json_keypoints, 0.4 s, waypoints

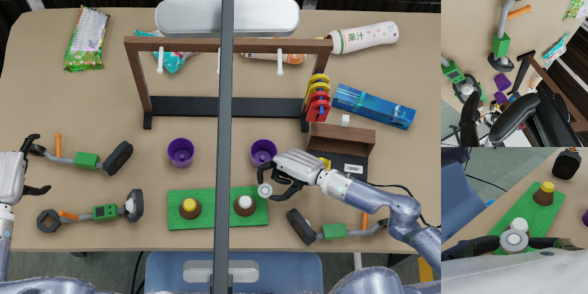R 310 -100 86, -43 69 -59, 80 59 11, 32, tips -11 91 131, -25 113 150, -27 73 96, -43 81 86, -57 79 69. L 331 389 179, 50 -63 -59, 83 16 53, 99, tips 29 60 145, 40 150 147, 37 72 86, 53 78 76, 67 77 62. Camera -72 0 1278, 38 0 -93, 1 -100 0
{"right": {"points": [361.1, -182.5, 156.4, 289.0, -115.1, 83.3, 331.0, -84.5, 88.8], "thumb": [-11.1, 91.5, 131.3], "index": [-24.5, 113.0, 150.5], "middle": [-26.9, 72.7, 96.3], "ring": [-43.3, 80.7, 86.1], "little": [-56.7, 78.9, 69.4]}, "left": {"points": [271.1, 464.8, 249.9, 380.5, 398.2, 210.5, 281.5, 379.7, 146.9], "thumb": [28.9, 59.6, 145.2], "index": [40.2, 150.0, 146.6], "middle": [37.3, 72.0, 85.6], "ring": [53.1, 78.4, 76.5], "little": [66.7, 76.7, 62.2]}}

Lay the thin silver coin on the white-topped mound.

{"right": {"points": [354.5, -170.0, 137.5, 286.8, -87.4, 79.8, 317.8, -68.5, 82.0], "thumb": [-11.1, 91.3, 131.5]}}
